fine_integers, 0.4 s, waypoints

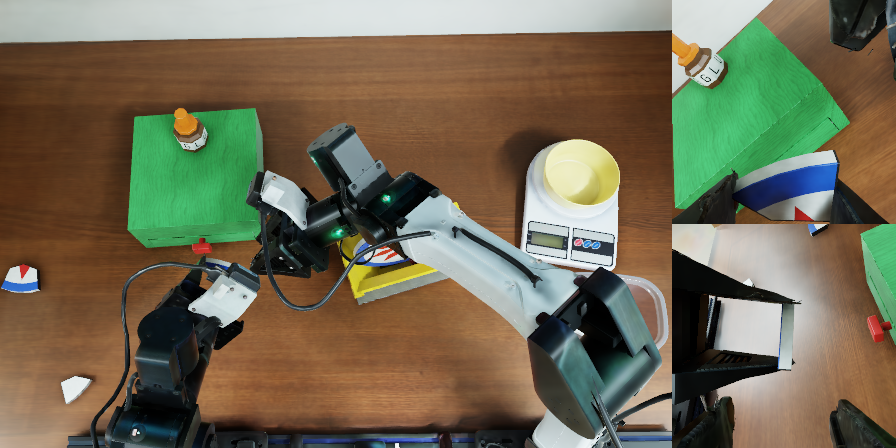R 259 147 184, -20 83 -52, 91 -4 -42, 43. L 242 218 154, 88 -9 -46, -35 -77 -53, 46. Camera 28 40 906, 35 1 -94, -1 -100 -1
25927,14745,18363,-17195,-13004,-4840,4283,24175,21794,15359,-23007,8973,-14425,4561

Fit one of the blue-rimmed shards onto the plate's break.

26451,17295,18187,-17600,-12825,-4391,4228,24092,21938,14788,-23104,8321,-14627,3992
